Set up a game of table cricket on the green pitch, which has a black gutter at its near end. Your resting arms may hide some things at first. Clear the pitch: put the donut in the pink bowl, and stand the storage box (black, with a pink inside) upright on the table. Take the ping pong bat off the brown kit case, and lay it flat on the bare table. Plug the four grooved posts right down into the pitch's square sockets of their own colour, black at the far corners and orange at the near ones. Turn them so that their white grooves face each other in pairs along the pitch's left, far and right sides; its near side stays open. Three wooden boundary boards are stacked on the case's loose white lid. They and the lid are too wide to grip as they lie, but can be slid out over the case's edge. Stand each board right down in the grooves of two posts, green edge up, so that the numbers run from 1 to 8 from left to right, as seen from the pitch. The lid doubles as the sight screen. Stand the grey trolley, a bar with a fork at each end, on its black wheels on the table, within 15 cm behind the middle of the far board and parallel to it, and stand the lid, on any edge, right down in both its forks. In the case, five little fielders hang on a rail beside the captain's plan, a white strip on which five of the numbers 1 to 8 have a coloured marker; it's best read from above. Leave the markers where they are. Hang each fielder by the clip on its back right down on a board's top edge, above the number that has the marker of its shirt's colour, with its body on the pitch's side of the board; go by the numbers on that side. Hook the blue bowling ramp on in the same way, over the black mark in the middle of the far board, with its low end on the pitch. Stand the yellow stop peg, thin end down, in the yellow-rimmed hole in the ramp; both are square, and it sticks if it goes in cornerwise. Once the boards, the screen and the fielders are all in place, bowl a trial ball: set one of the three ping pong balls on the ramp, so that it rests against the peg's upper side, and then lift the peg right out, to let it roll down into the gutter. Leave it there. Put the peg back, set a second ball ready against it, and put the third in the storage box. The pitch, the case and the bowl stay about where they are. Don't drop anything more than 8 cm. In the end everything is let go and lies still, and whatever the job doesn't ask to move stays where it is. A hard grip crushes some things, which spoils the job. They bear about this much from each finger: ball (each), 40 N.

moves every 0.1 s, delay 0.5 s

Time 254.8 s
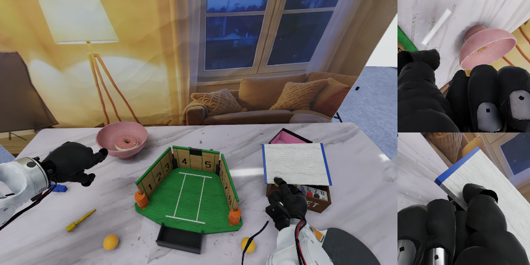C544 R559618320482470594477409466005e569594188 L425604322514596526512473595032e372543212

R499498501
hold
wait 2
R496496504505495495499
R492491508509490490499
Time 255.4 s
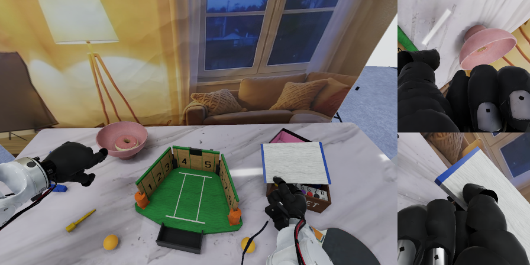C544 R558618321482470594477409466005e569594189 L425604322514596526512473595032e372543212

R491492509510489487499
R491491509510490487499
R491492509509489488499
R491491509509489488499
R492491510510489487499
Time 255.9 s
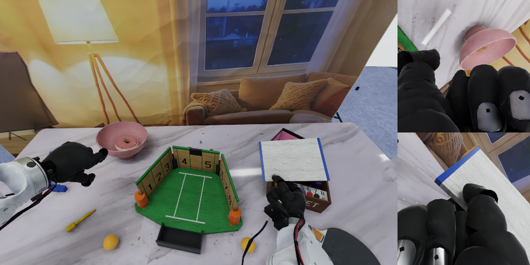C544 R556616322473465590474413458005e571594190 L425604322514596526512473595032e372543212

R491491510510489488499
R492492510508490487499
R491491510507489486499
R492490510507489486499
